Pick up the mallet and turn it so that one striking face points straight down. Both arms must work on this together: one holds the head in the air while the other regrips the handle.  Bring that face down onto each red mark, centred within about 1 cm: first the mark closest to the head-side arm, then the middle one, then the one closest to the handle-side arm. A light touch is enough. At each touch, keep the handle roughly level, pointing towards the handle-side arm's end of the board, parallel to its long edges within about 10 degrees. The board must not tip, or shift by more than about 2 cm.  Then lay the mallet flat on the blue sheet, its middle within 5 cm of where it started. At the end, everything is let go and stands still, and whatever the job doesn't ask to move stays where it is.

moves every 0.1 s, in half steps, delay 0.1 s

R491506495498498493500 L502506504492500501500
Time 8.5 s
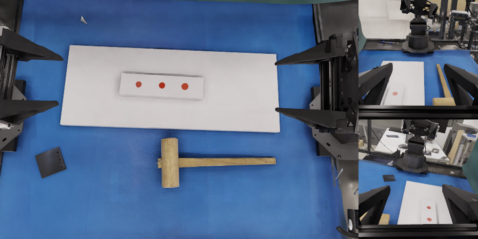C578 R545592281400502500500480598066 L461592283600498499499500400066

R482512491496496489500 L503510510484500501500
R457530477490494474500 L507526523464500500500
R438540465487490465500 L514536538449498501500
R431552455486490456500 L514546544444500504500
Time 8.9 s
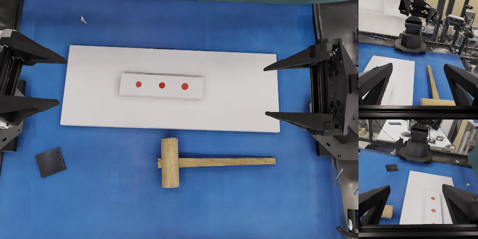C578 R541598280401514499496483599066 L462594285600498499498480402066

R431558452486490456500 L514548541442502503500
R435562453487494455500 L512550540442502503500
R439566451489496456500 L514548538439502504500
R445572453490500457500 L512546540438500502500
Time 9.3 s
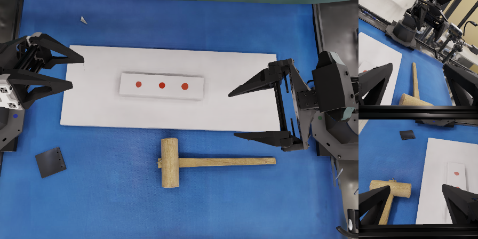C578 R530612273410543493489493599066 L465603291600500498498443418066

R448574453493502457500 L513546543436500501500
R453576453499502459500 L511546541433500502500
R458580453503502460500 L510542543434500500500
R463584454505504461500 L511542544434500500500
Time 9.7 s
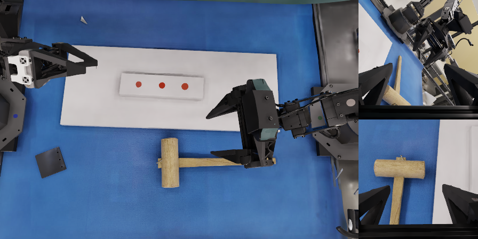C578 R523629266427568493492501600066 L467611298600502496499414449066

R466586456505504461500 L513538545437498500500
R474576462504504468500 L513530543444498500500
R480564467505506474500 L510524536453498499500
R485540473504506485500 L508514529468498498500
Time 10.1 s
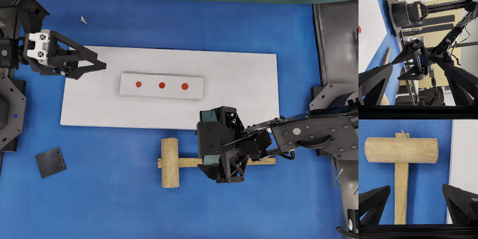C578 R519647261446584499496499600066 L469619304600503495502401488066

R487518477503502492500 L506506522480498497500
R489498484 L502500514492498497500
R490486487 L500494510
R490478487 L500492510
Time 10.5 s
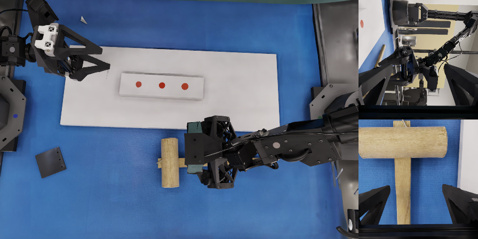C578 R519654259454589502498496600066 L470622306600502494502400501066

R490478490 L499492512
R491478488498498506500 L498492509
R490478490498498506500 L498492509
R491478488 L498492509
R490478490498500506500 L498492509
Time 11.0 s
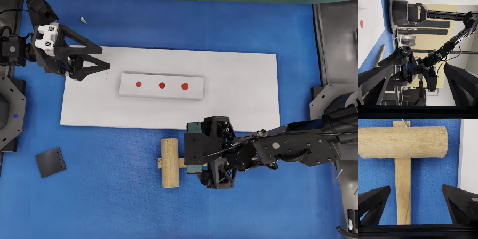C578 R518654259454589502498496600066 L470622306600502494502400501066

R490478490498498506500 L498492509
R491478488498498506500 L498492509
R490478490498498506500 L498492509
R490478490498498506500 L498492509
R490478490498498506500 L500492507
R491478488498498506500 L498492509
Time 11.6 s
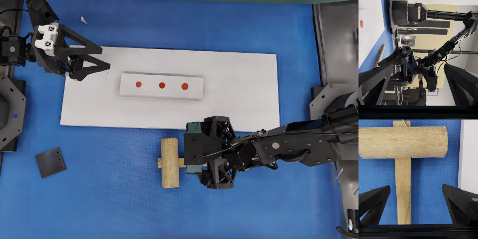C578 R518654259454589502498497600066 L470622306600502494502400501066

R490478490498498506500 L498492509
R490478490498498506500 L498492509
R490478490498498506500 L498492509
R490478490498498506500 L498492509
R490478490498498506500 L498490509
R489478491500498507500 L500492510
R490478490500498507500 L498492509
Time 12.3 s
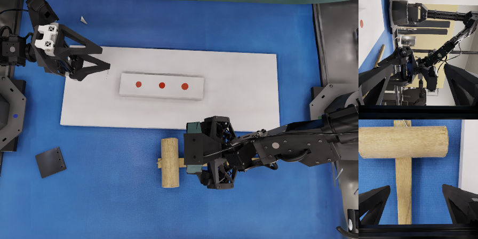C578 R519654259454589502498497600066 L470622306600502494502400501066

R490478490498498506500 L498492509
R491478488498498506500 L498492509
R491478488498498506500 L498492509
R490478490498498506500 L498490509
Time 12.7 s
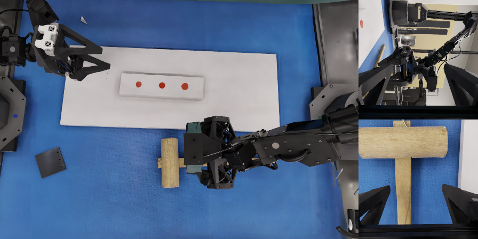C578 R518654259454589502498496600066 L470622306600502494502400501066

R490478490498498506500 L500492507
R491478488498498506500 L500492507
R492478491498498506500 L500492507
R489482484498498506500 L501492506
R486486482500498507500 L499492504
R487486480500498507500 L499492504
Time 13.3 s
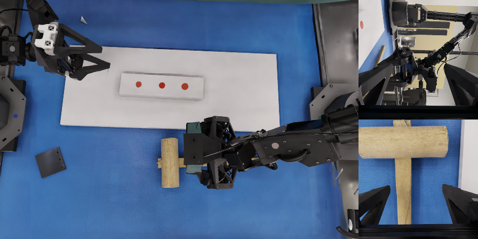C578 R518654259454589502499496600066 L470622306600502495502400501066

R487486477497496508500 L501492506
R484488478497496508500 L499492504
R485486481497498508500 L499492504
R486486479498498509500 L499492504
